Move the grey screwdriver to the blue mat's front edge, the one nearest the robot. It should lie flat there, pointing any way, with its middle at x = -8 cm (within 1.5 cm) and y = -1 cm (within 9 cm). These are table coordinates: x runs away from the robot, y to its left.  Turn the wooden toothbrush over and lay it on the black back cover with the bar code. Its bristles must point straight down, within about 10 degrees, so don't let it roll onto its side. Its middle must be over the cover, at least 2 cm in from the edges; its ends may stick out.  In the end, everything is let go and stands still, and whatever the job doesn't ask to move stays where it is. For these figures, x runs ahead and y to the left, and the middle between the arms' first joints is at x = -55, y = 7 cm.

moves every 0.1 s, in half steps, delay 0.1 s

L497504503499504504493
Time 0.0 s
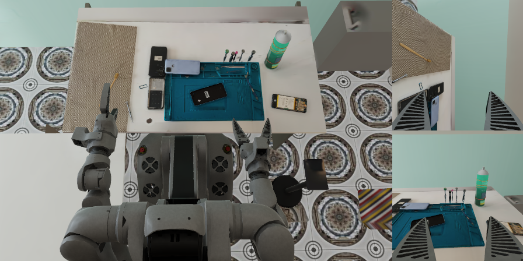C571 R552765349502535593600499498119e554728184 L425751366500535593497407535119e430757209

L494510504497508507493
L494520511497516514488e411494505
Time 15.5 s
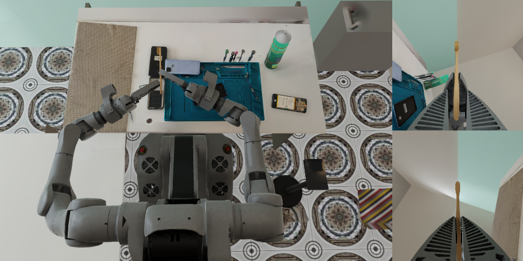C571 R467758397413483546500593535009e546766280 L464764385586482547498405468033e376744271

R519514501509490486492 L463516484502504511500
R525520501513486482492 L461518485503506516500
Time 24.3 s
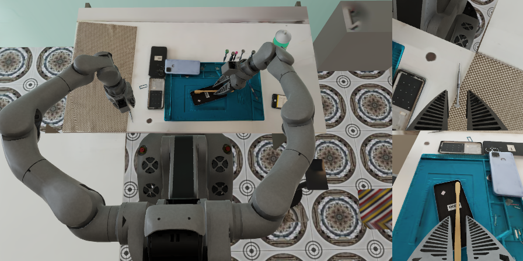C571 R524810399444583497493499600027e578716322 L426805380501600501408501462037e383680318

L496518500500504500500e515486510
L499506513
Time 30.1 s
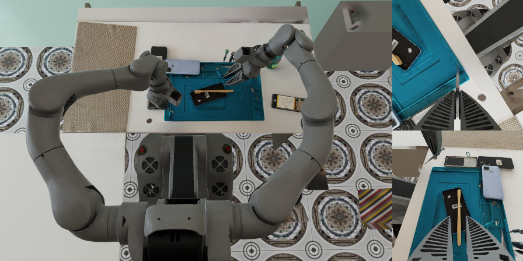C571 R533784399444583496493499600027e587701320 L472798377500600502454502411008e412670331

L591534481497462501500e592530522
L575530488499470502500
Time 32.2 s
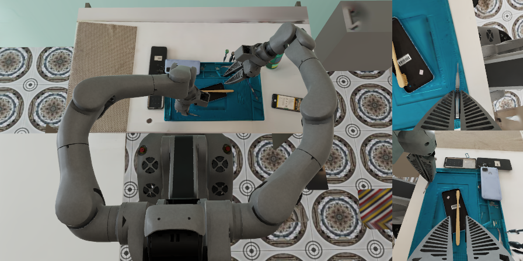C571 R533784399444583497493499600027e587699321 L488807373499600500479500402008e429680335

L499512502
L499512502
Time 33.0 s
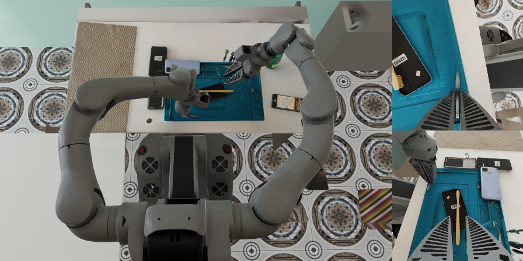C571 R533784399444583497493499600027e587699321 L488811373499600500479500402008e430682335

L501508503
L499508502
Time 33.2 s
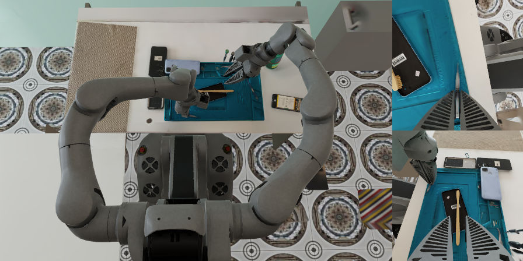C571 R533784399444583497493499600027e587699321 L488811373499600500479500402008e430682335

L499510502
L499508504
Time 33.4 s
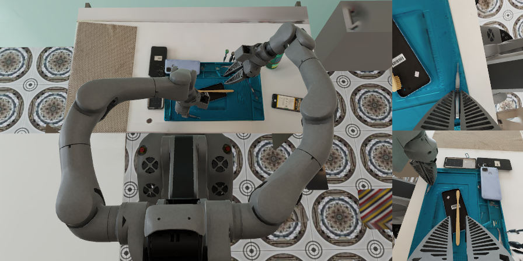C571 R533784399444583497493499600027e587699321 L488812373499600500479500402008e430683335

L499506504
L499504504
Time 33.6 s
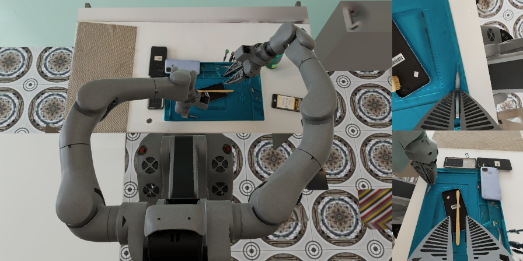C571 R533784399444583497493499600027e587699321 L488812373499600500479500402008e430683335

L499504502500502500517
L499502502500502500517
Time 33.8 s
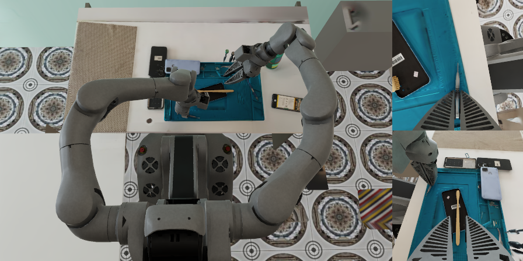C571 R533784399444583497493499600027e587699321 L488813373499600500479500402012e430683335

L499502502502502501512
hold
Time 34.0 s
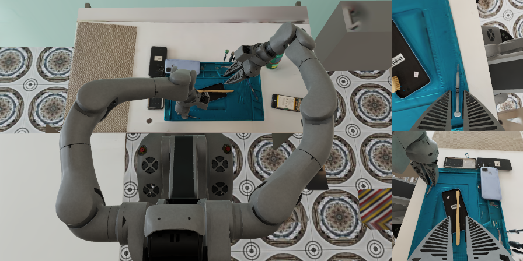C571 R533784399444583497493499600027e587699321 L489813373500600500479500402023e430683335

hold
hold
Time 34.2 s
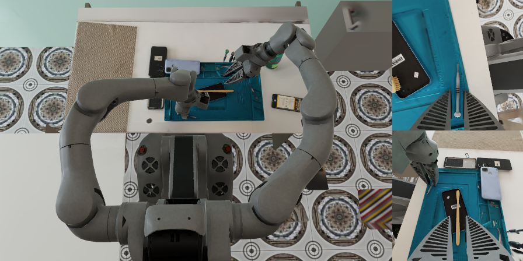C571 R533784399444583497493499600027e587699321 L489813373500600501479501402023e430683335

hold
hold
hold
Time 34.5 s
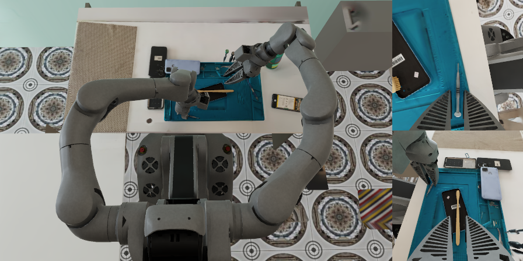C571 R533784399444583497493499600027e587699321 L488813373499600501478501402023e430683335

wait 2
L500496500
L500492500
L500476500
L499458502
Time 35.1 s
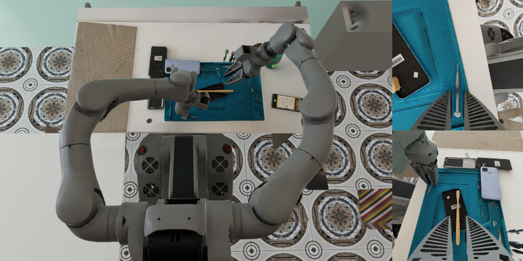C571 R533784399444583497493499600027e587699321 L488812373499600501478501402023e430682335

L501432503
L501414503
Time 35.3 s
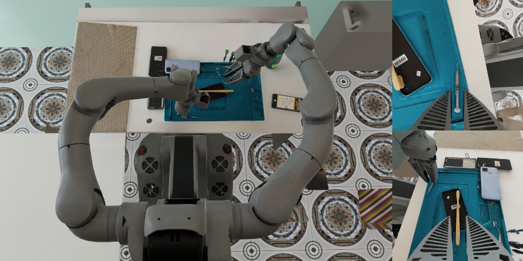C571 R533784399444583497493499600027e587699321 L488806373499600501478500402023e429679335

L500406504
L500406506
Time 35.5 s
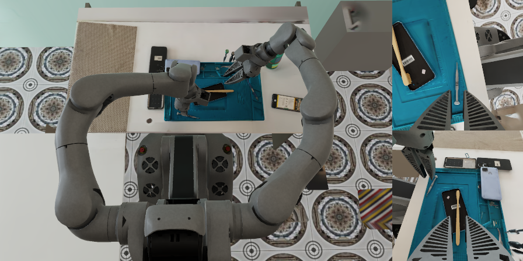C571 R533784399444583497493499600027e587699321 L488797373499600501478500402023e428673334

L500428504
L500450504
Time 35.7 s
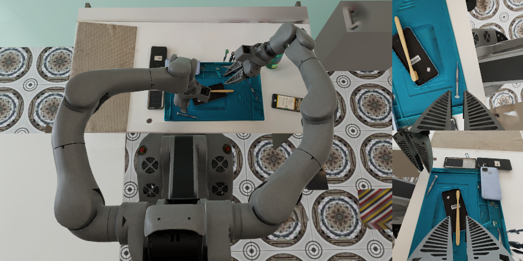C571 R533784399444583497493499600027e587699321 L488790373499600501478501402023e428669333

L500474500e505470491
L500486500e507480494
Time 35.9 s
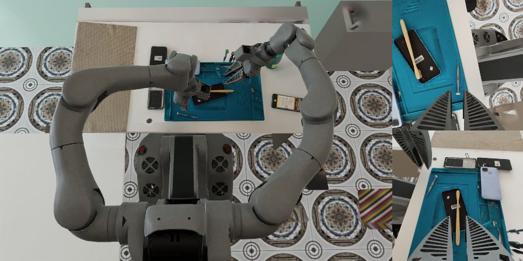C571 R533784399444583497493499600027e587699321 L488788373499600500479500402023e428666332

L502490505
L504494501
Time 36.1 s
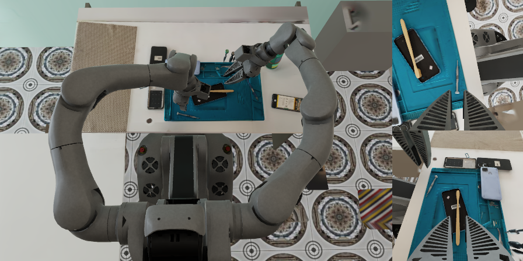C571 R533784399444583497493499600027e587699321 L488787373499600501479501402023e428665332

L504496501
L504496501
L504496501
L504496501
L504496501
L504496501
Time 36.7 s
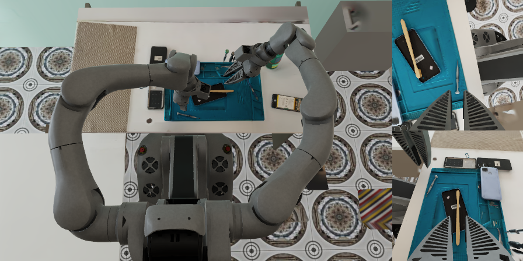C571 R533784399444583497493499600027e587699321 L488787373499600501478501402023e428665332

L503496499
hold
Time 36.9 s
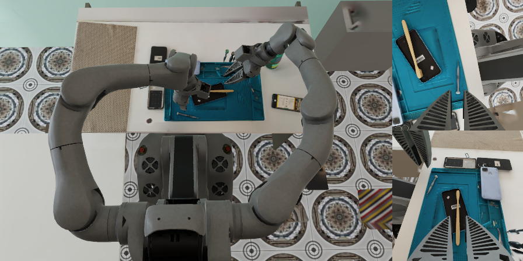C571 R533784399444583497493499600027e587699321 L488787373499600501479501402023e428665332

hold
hold
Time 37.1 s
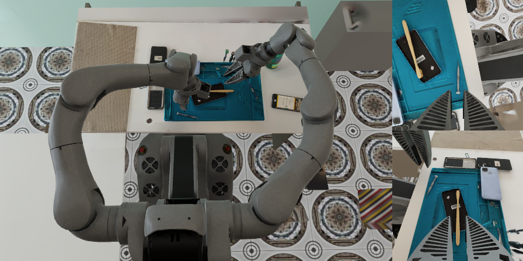C571 R533784399444583497493499600027e587699321 L488787373499600501479501402023e428665332

hold
hold
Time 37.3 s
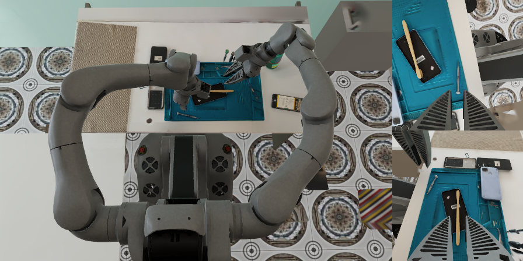C571 R533784399444583497493499600027e587699321 L488787373499600501478501402023e428665332

hold
hold
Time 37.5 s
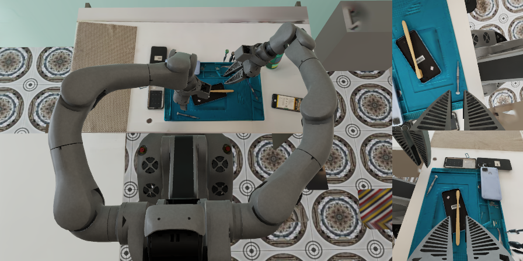C571 R533784399444583497493499600027e587699321 L488787373499600501478501402023e428665332

hold
hold
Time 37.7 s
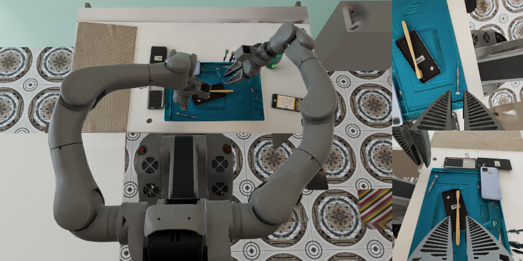C571 R533784399444583497493499600027e587699321 L488787373499600501478501402023e428665332

hold
hold
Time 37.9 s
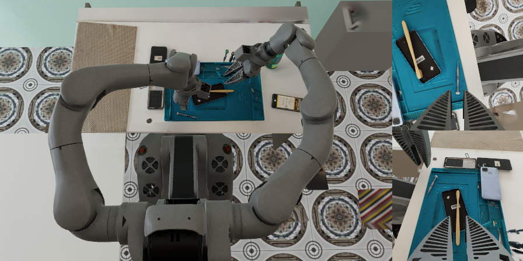C571 R533784399444583497493499600027e587699321 L488787373499600501478501402023e428665332

hold
hold
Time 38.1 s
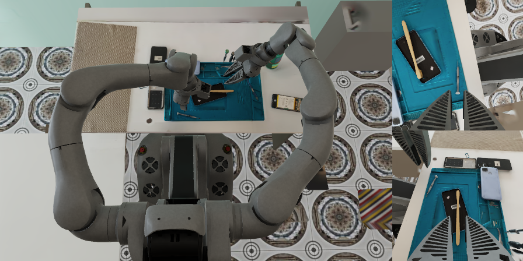C571 R533784399444583497493499600027e587699321 L488787373499600501478501402023e428665332

done
